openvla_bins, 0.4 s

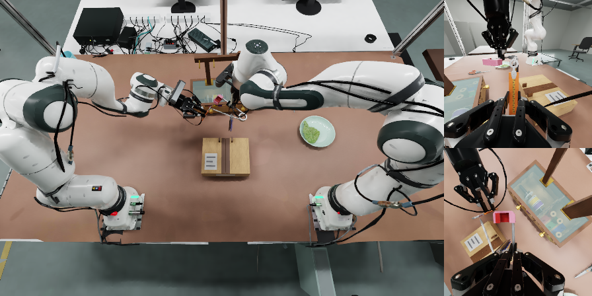R 54 -202 921, -15 31 94, 59 -74 34, 6. L -92 -173 972, 89 41 22, -32 88 -34, 23. Camera 1027, -1 -37 -93

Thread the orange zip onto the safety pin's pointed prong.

128 128 128 128 128 128 1 132 130 129 128 128 128 0
